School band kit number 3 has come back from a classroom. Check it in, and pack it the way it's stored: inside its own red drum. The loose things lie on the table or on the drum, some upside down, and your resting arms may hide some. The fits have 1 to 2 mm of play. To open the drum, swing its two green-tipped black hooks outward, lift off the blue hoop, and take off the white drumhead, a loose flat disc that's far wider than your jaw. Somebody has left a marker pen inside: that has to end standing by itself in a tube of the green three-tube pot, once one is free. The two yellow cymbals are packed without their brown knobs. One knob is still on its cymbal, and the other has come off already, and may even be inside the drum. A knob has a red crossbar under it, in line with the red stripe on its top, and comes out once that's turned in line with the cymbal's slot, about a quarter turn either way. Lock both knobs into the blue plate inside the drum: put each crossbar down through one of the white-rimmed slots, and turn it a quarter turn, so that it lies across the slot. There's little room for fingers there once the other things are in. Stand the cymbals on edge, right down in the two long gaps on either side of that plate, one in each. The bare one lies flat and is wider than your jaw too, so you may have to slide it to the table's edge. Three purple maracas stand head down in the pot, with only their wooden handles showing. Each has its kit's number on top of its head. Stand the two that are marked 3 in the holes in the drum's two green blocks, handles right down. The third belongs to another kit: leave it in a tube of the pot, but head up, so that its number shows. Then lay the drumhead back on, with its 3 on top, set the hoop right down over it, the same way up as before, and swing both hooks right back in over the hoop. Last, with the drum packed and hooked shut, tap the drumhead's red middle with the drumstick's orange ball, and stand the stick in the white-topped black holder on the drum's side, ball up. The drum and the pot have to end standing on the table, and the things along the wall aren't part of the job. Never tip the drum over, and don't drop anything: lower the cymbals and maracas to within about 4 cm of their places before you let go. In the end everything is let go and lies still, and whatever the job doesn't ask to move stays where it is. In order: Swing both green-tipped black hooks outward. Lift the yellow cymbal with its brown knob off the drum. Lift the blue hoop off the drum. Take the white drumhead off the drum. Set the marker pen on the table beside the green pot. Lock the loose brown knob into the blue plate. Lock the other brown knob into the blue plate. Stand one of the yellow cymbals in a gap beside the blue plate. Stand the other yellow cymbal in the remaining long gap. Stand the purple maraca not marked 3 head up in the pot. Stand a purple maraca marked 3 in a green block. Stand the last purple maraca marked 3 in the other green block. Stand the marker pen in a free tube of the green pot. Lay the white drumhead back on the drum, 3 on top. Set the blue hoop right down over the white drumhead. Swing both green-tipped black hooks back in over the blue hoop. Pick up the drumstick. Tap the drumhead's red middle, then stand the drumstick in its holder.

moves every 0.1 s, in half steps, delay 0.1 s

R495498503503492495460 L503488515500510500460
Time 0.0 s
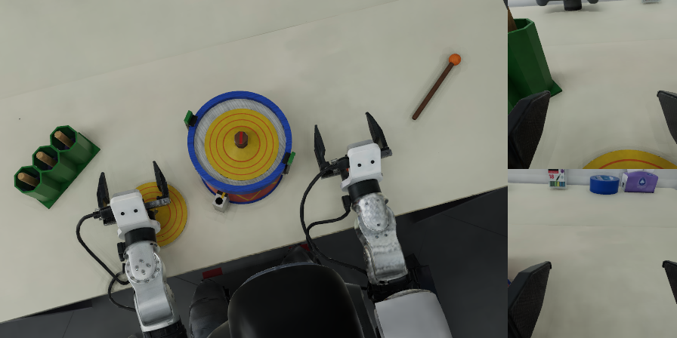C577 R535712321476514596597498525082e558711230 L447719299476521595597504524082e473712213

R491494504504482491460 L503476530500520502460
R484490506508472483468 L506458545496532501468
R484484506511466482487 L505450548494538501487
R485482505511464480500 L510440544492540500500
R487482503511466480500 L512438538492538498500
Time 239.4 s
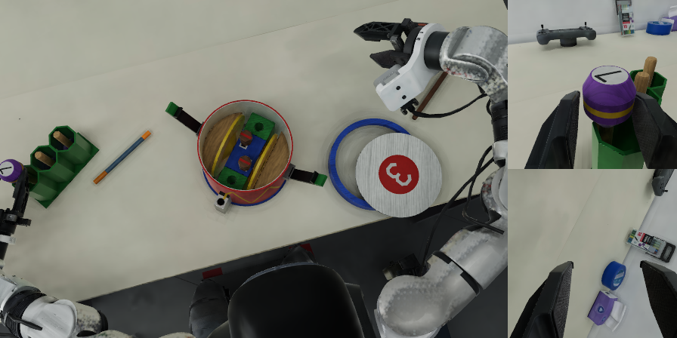C577 R538680339437566540445425536049e578654278 L404705295515507599599499485035e439688236

L510522500494504499490
L510520502494504499490
L509512504496504499514
L509510504496504499508
L505506503498504500506
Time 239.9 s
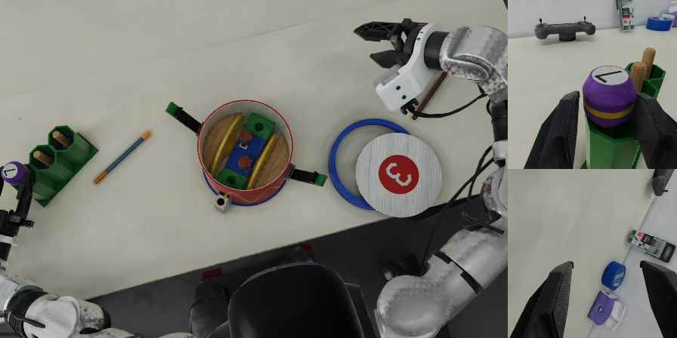C577 R538680339437566540445425536049e578654278 L405707295515509598599498485040e440689237

L503502503
hold
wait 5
L499488487
L495476476
L492454475496498499500
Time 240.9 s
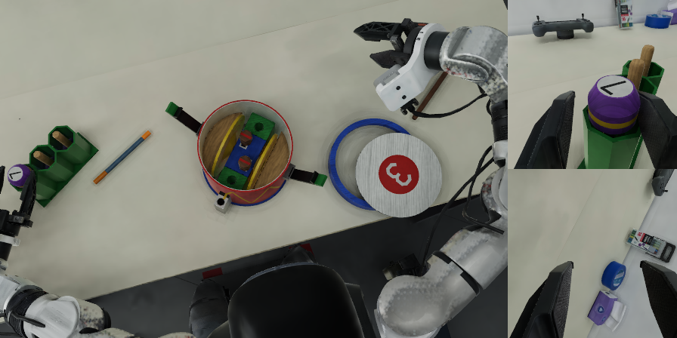C577 R538680339437566540445425536049e578654278 L404708294516511598599498484043e439687236

L496430493499496498500
L504426534493494494481
L498436551483490494481
L503452564470486495490
L511474566462486497500
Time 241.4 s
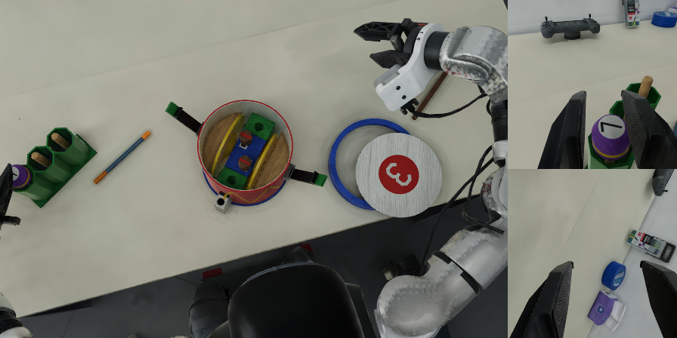C577 R538680339437566540445425536049e578654278 L403695296512521597599497489025e433675224

L523494557457484498500
L528506546455484499500
L534518529454484501500
L540522520456484502500
L540530505460484503500
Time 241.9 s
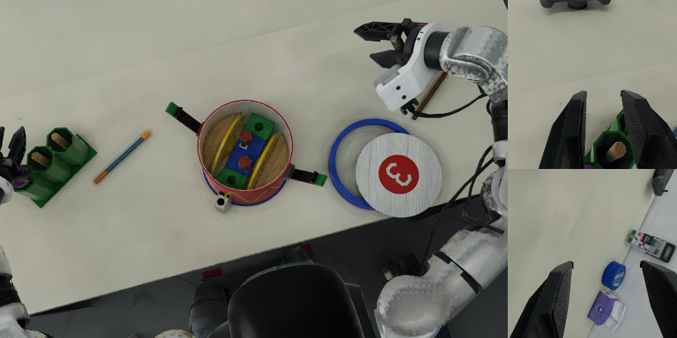C577 R538680339437566540445425536049e578654278 L409693309502549587600495501025e432666229

L535528498467488502500
L532526495475492500500
L525514500485494501500
L518506500492496500500
L516502502494498501500
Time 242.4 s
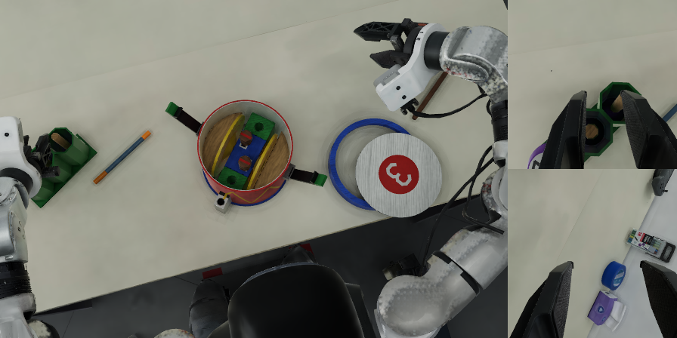C577 R538680339437566540445425536049e578654278 L415700308493568573599499510025e433664232

L516502502496498499500
L516502502496498499500
L516500504498498500500
L514500501496498499500
L513494505
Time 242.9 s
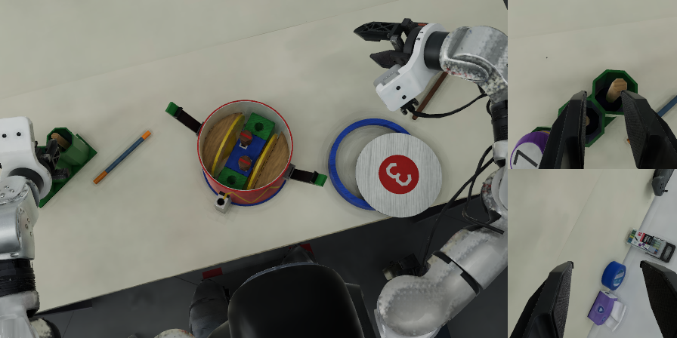C577 R538680339437566540445425536049e578654278 L417703307491572568599500512025e433664233

L509492506
L506488508
L504486509
L504486509
L504488509
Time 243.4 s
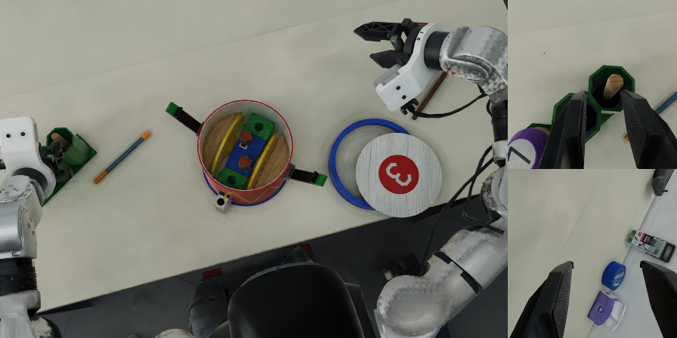C577 R538680339437566540445425536049e578654278 L418704306491574567599500513025e433664233

L504488507
L502490507
L501494504
hold
hold
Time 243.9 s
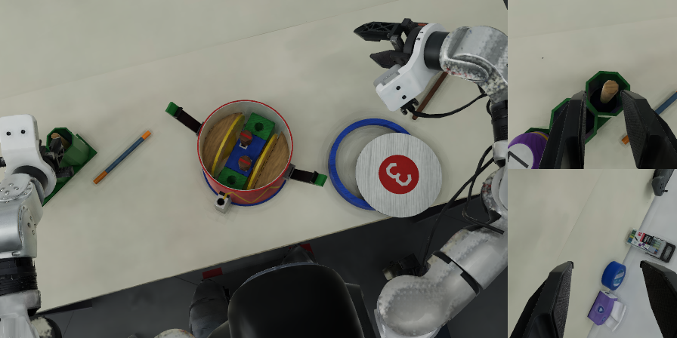C577 R538680339437566540445425536049e578654278 L419703307492572569599500512025e433665233

hold
L501504502500504500500
L502510507500510500500
L502518511500510502500
L497526512499508504500
L497524512
L495522511
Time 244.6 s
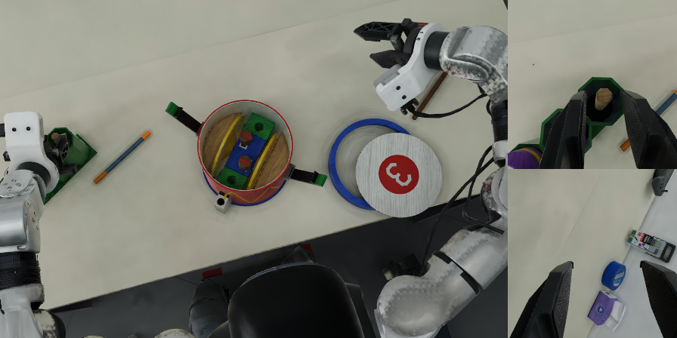C577 R538680339437566540445425536049e578654278 L420705310496572570600499507025e433666235

L495516505
L494508501
L494502499
L499502498
L499504498498500501474
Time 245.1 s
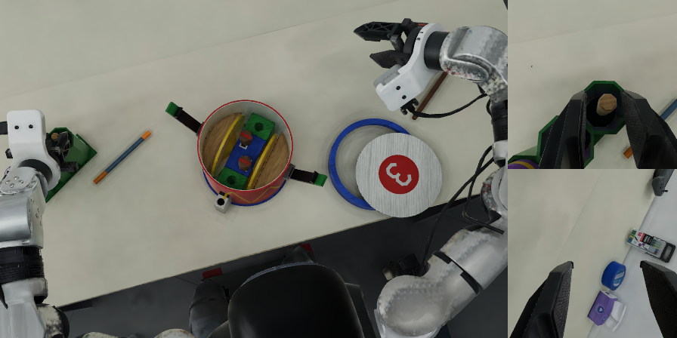C577 R538680339437566540445425536049e578654278 L419707311496572570600499506025e433668236

L499504498498500500474
L497504497498500500488
L499502498498500500489
L498502500500500502489
L500502500500500500489
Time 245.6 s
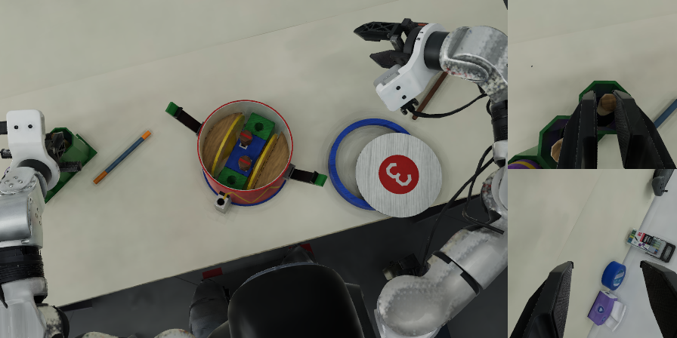C577 R538680339437566540445425536049e578654278 L419707311496572570600499506011e433667237

L500488498
L500476498
L500450500
L500430500
L500416500
L499412498
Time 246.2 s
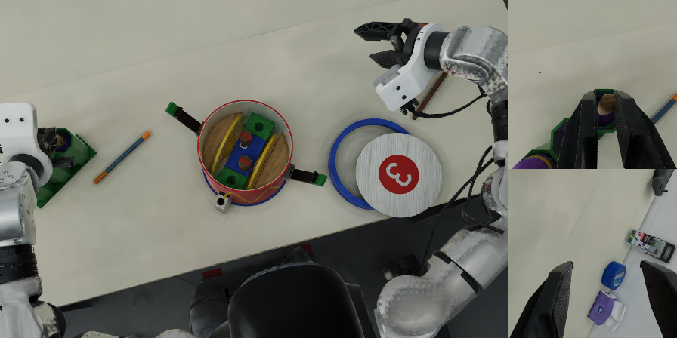C577 R538680339437566540445425536049e578654278 L419698311496572570600500506011e434664237

L499422498
L496436493
L496468493
L498490493
hold
